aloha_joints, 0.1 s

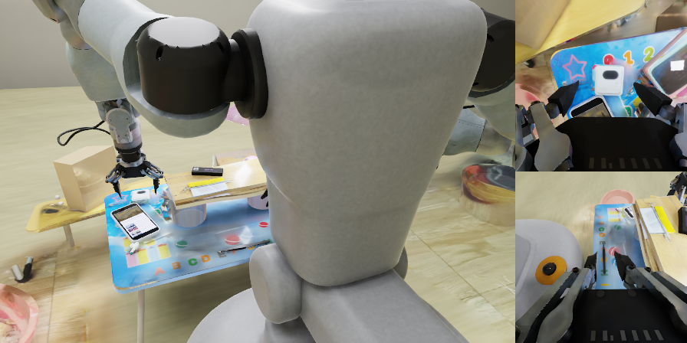R joints -52 40 -2 122 11 -30 -56, 279 -4 128, 0 76 -65, 100 -1 0, 29. L joints 135 69 -48 -72 -149 26 -5, 579 267 15, 17 -3 -99, -17 -99 0, 92. Camera -473 299 663, 81 -30 -49, -35 -94 0
[2.351, 1.204, -0.842, -1.265, -2.602, 0.462, -0.085, 1.00, -0.906, 0.697, -0.038, 2.133, 0.198, -0.529, -0.975, 0.31]

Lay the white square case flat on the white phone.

[2.349, 1.206, -0.843, -1.267, -2.601, 0.461, -0.084, 1.00, -0.906, 0.697, -0.038, 2.133, 0.198, -0.529, -0.975, 0.33]
